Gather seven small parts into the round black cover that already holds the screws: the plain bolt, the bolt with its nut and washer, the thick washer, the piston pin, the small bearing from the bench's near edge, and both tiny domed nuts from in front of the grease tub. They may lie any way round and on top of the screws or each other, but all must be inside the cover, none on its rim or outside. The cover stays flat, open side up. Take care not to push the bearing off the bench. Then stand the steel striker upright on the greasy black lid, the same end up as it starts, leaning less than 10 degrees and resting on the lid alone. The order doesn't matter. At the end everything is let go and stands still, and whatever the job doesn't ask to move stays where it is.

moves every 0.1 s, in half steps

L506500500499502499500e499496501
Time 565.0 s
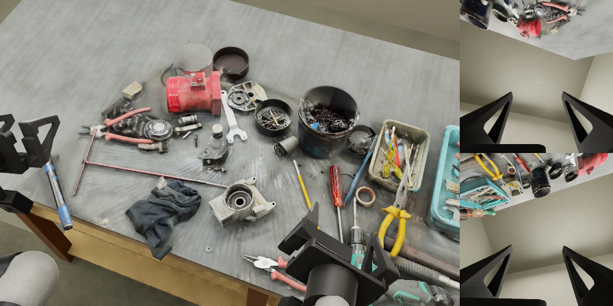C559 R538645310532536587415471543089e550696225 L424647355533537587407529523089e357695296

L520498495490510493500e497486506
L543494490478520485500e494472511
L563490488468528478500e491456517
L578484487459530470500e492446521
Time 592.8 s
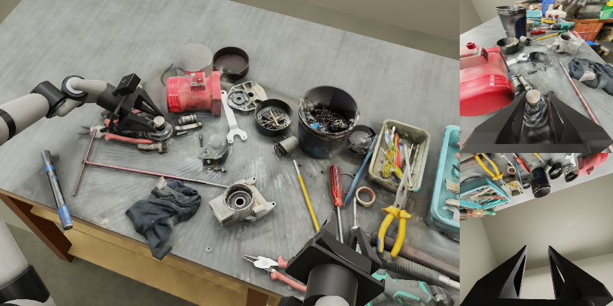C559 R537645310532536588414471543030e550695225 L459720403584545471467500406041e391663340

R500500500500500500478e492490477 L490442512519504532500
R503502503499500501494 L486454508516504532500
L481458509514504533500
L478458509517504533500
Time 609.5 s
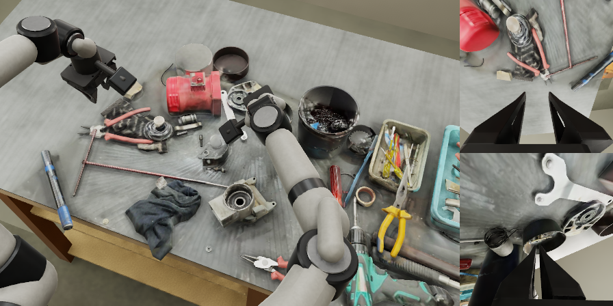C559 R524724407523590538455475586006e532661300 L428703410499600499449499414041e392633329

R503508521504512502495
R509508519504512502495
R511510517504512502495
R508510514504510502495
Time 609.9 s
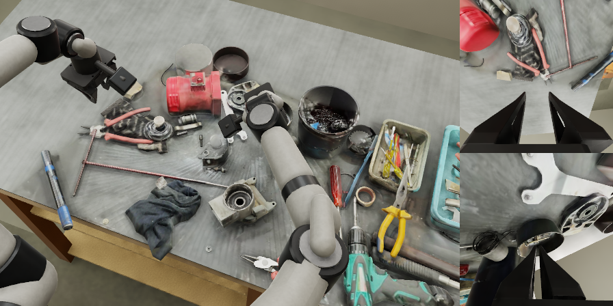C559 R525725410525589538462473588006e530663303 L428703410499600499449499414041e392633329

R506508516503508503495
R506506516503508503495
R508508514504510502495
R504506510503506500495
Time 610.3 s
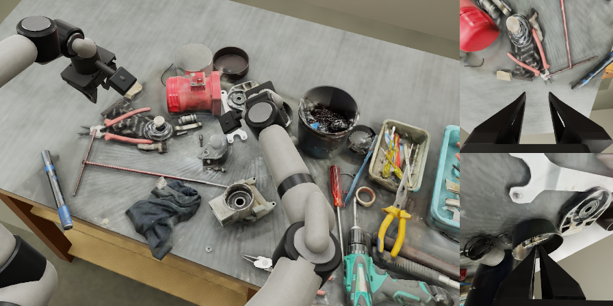C559 R525727412525589537466472590006e528664304 L428703410499600499449499414041e392633329

R504504507503504500514
R505500506503502500514
R505500506503502500511
R507500505
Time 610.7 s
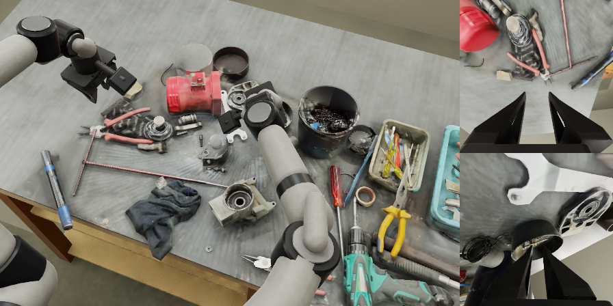C559 R525727413525589537466472590018e527665305 L428703410499600499449499414041e392633329

R507500505
R504500504
R503498503
hold
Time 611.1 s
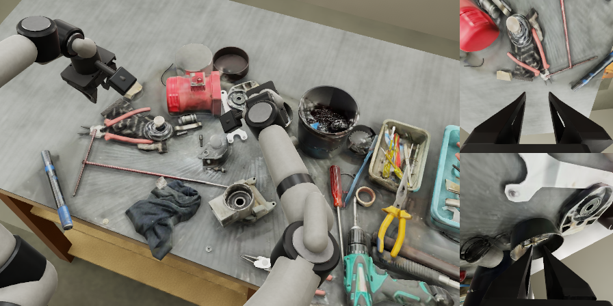C559 R526727413526589538467471590018e527665305 L428703410499600499449499414041e392633329

hold
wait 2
R500484494
R500468489
R506464465494498500500
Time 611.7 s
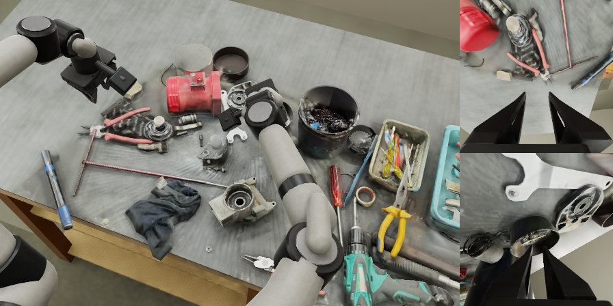C559 R525724412525589539467470589018e529663303 L428703410499600499449499414041e392633329

R516468444489498497500
R525482430487498495500
R530488426487498495500
R527490429486496497500
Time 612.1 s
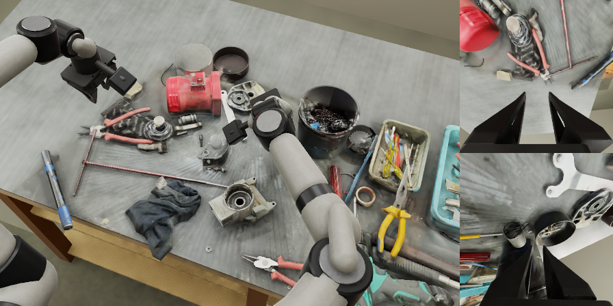C559 R528720399526591533464477590018e537657294 L428703410499600499449499414041e392633329

R531494430486496497500
R531500430486496497500
R529506435487496498500
R520504457490498498500
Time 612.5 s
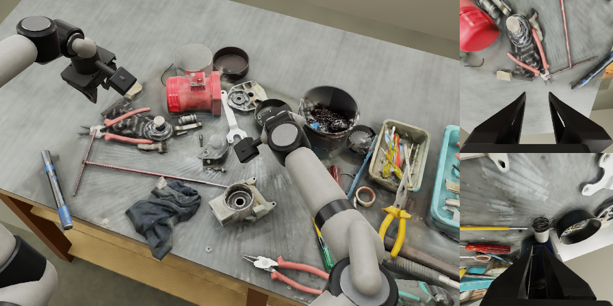C559 R534720388527592527462484591018e542653287 L428703410499600499449499414041e392633329

R517510468492498500500
R514516471492496500500
R511520471492496500500
R515518475493498498500
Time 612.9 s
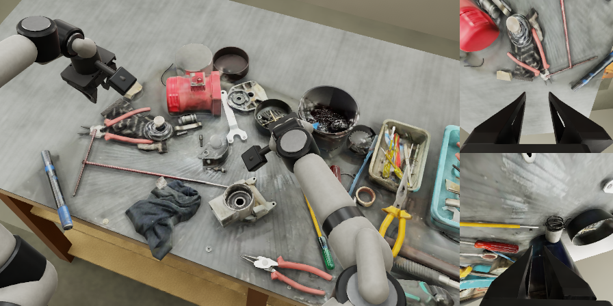C559 R538722384527593524461488591018e544652284 L428703410499600499449499414041e392633329

R508514479494496500500
R502512485494496500500
R500514492
R499518496
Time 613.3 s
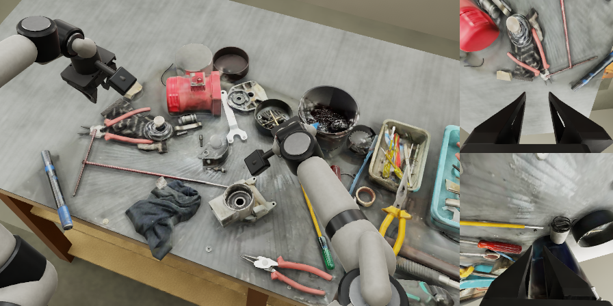C559 R539723382527593523460489591018e544652283 L428703410499600499449499414041e392633329

R497522494
R500522497
R501518499
R500512497
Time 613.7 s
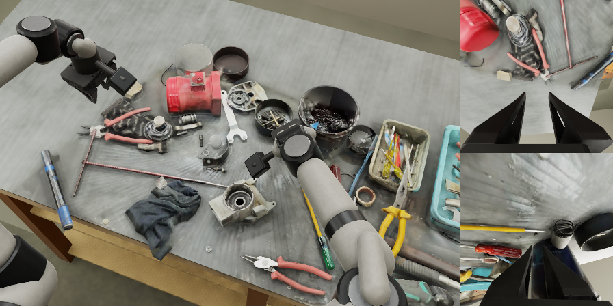C559 R539726382527594523460489591018e544654284 L428703410499600499449499414041e392633329

R500508497
R500506497
R500506497
R499506496
R499506496
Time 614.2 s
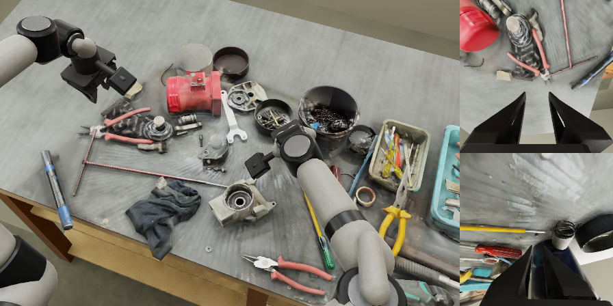C559 R539726382527594522460490591018e544654284 L428703410499600499449499414041e392633329

R500504497
hold
hold
R504522502501500499500
R510542505502500496500
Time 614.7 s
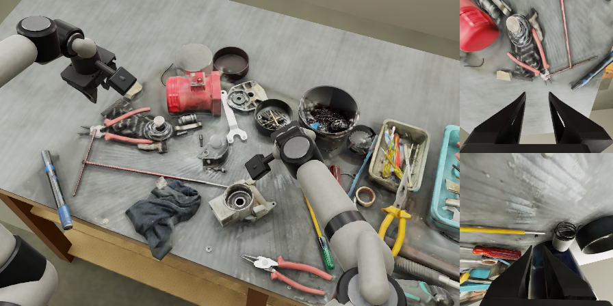C559 R540729382528593523458490590018e544655284 L428703410499600499449499414041e392633329

R510544502
R506528503
R503510506
R504506504
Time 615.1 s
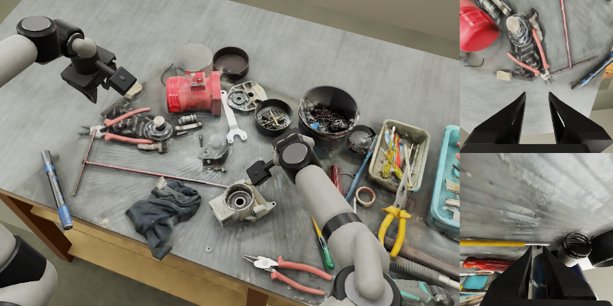C559 R541734382528593523458491590018e544657285 L428703410499600499449499414041e392633329

R503508503
R501508501
R503508500501502501481
R503508500500502500481
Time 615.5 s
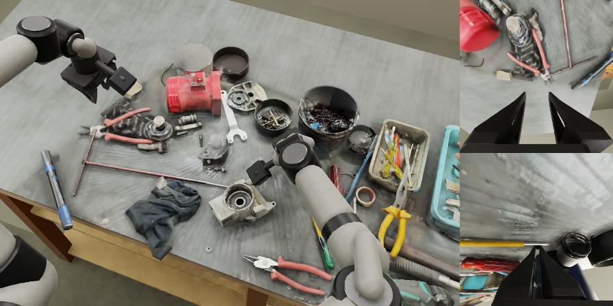C559 R541734383529593523458490590006e544658286 L428703410499600499449499414041e392633329

R501508499500502500494
R501508499500502500495
R501508499500502500495
R502492496
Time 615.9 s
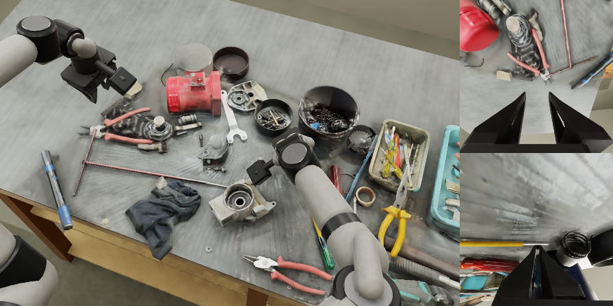C559 R541734383529593524458490590006e544657285 L428703410499600499449499414041e392633329

R500476494
R496450493
R489428494
R492442500
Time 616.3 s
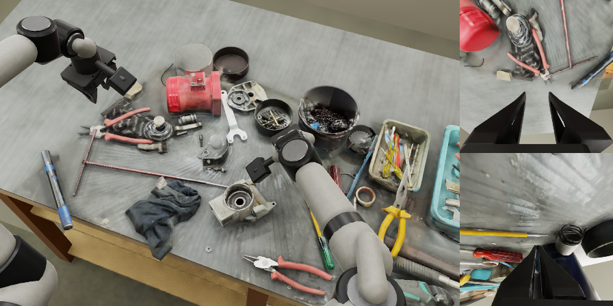C559 R540728382529593523459491591006e544654284 L428703410499600499449499414041e392633329

R496470501
R497486500
R496490498
R496490498
R496490498
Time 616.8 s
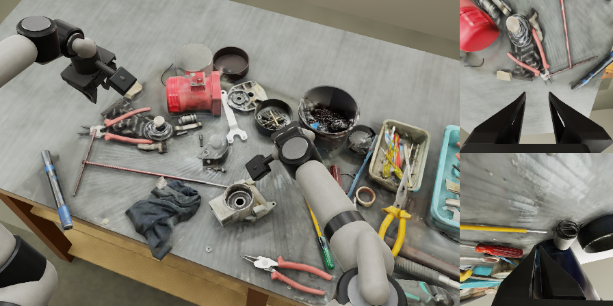C559 R540726382529593523459491591006e544653283 L428703410499600499449499414041e392633329

R497490500
R497490503
R499494501
hold
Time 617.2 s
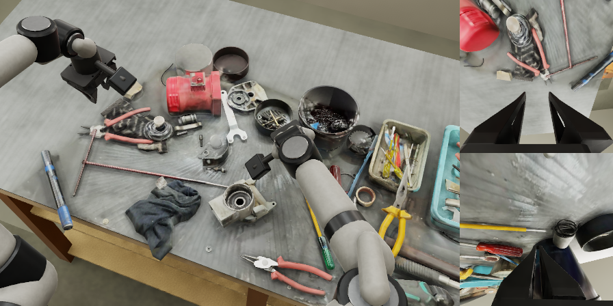C559 R540725382529593523459491591006e544653284 L428703410499600499449499414041e392633329

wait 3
R481492515503500503495
R462484530507502505495
R454484551512504508495
R457490562514504509495
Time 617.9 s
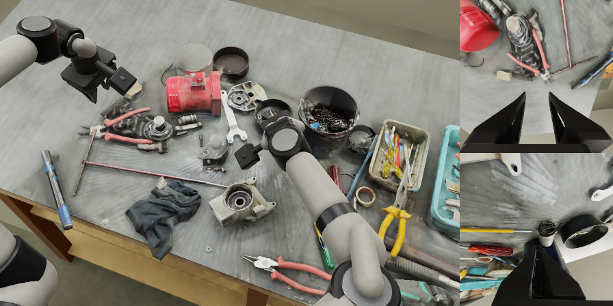C559 R533722388526592528460484590006e542654287 L428703410499600499449499414041e392633329

R475498550510504507495
R478508550510504507495
R476508563512504508495
R476506563514504506495
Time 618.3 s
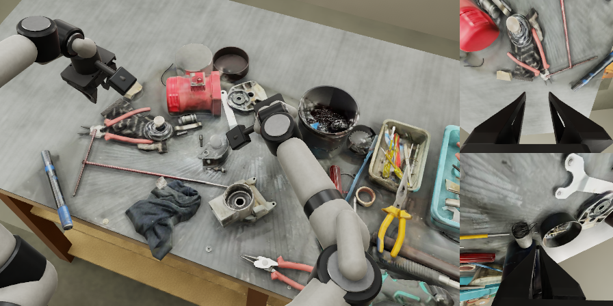C559 R528721399522592534463476590006e538658294 L428703410499600499449499414041e392633329

R477514554511502506495
R486520546508504506495
R491520541507504505495
R489518532507502505495
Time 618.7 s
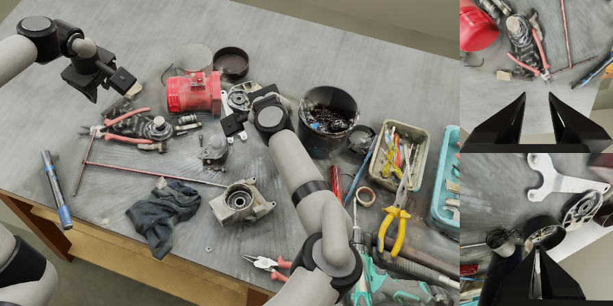C559 R525723408519591538467470589006e534662299 L428703410499600499449499414041e392633329

R489512526506500503495
R495514521
R498514518504500502495
R498516515
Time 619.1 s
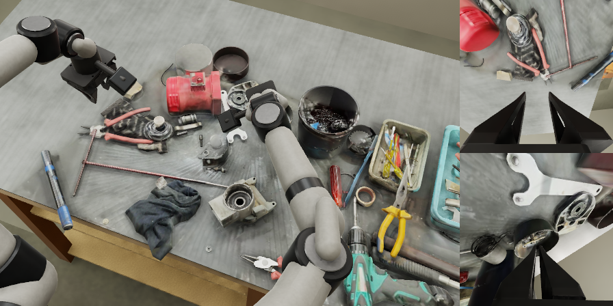C559 R523724411518590540467467589006e531664302 L428703410499600499449499414041e392633329

R499516514504500502495
R501514513
R498514513504502502495
R500512511
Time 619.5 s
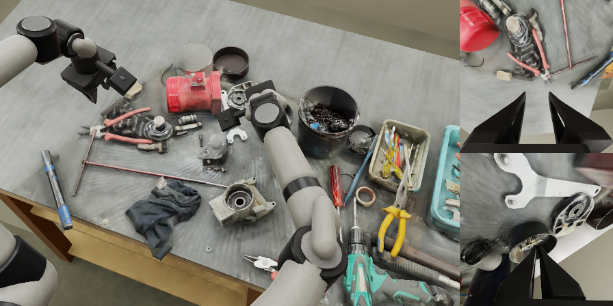C559 R523726413516590541468465588006e530665303 L428703410499600499449499414041e392633329

R501508507503502500523
R505504506501502499523
R507504505501502499517
R506504503
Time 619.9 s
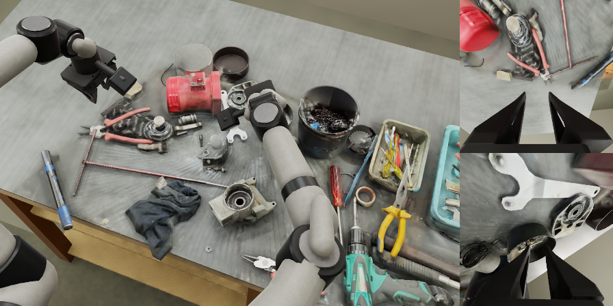C559 R522726414517589541468465588027e529666304 L428703410499600499449499414041e392633329

R506504503
R504504502
R504504502
hold
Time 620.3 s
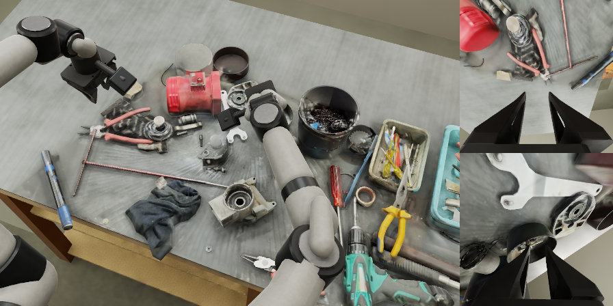C559 R523727414517589542468465588027e529666304 L428703410499600499449499414041e392633329

hold
hold
hold
R500484494
R502468490
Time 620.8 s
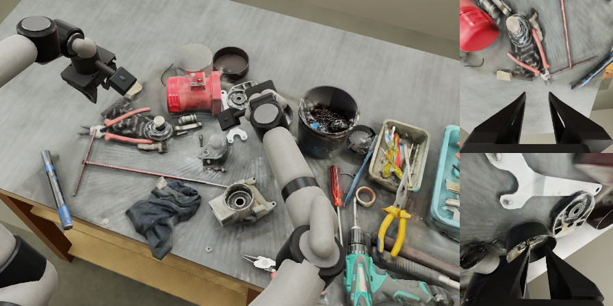C559 R523726414517589542468464588027e530666303 L428703410499600499449499414041e392633329

R489466464496498501500
R478468441491498503500
R481484447490496501500
R485486448490498501500
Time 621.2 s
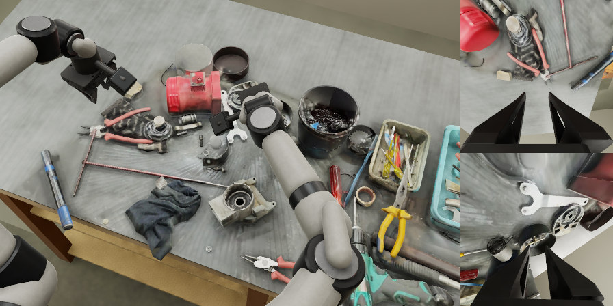C559 R519720406514591540467467588027e535661297 L428703410499600499449499414041e392633329

R480486437489500502500
R470482427489496502500
R481484447492498500500
R486488447490500501500
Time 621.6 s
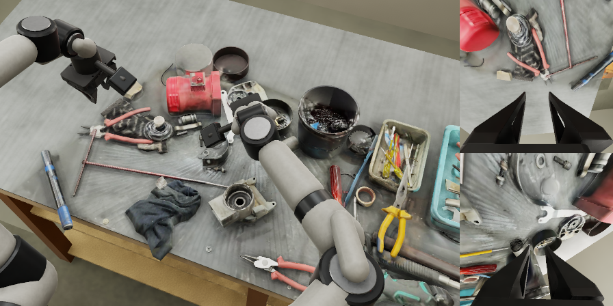C559 R514717395512593535466471589027e539656292 L428703410499600499449499414041e392633329

R478492436489498502500
R469490425486496502500
R481490447490498501500
R482492446490498501500
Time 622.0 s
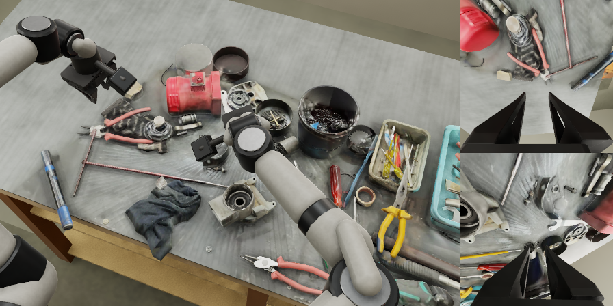C559 R509715384510595530465475590027e542652286 L428703410499600499449499414041e392633329

R477496431487498501500
R469494422486496502500
R481494447490498501500
R484498444490500501500
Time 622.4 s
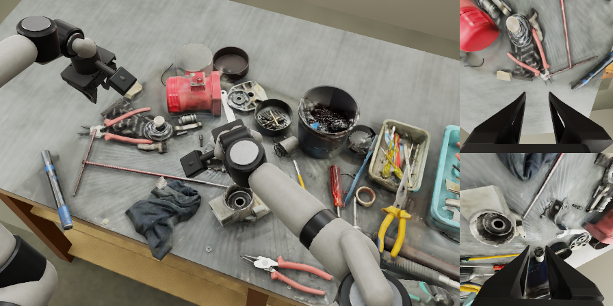C559 R504714373508597524464480591027e544648281 L428703410499600499449499414041e392633329

R476504430486498502500
R468502421484496504500
R481498444490498501500
R484504444490498501500
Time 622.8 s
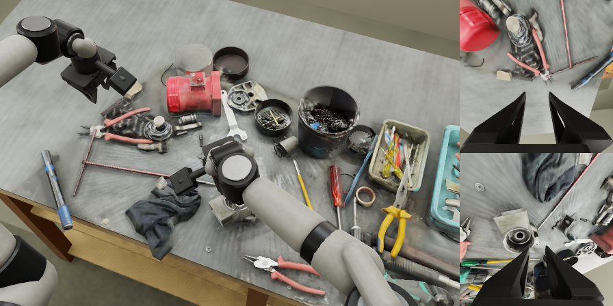C559 R499714362505598518462485591027e545646277 L428703410499600499449499414041e392633329

R477512431486498502500
R469514420484496504500
R481508441489498502500
R484512444490498501500
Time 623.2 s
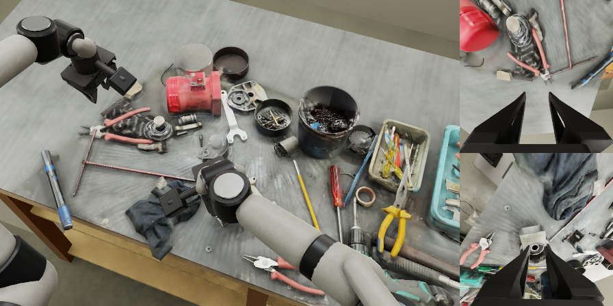C559 R494716351503599512460490591027e546644273 L428703410499600499449499414041e392633329

R480522434487498501500
R470528424484496504500
R481518447490498504500
R490520460493500501500
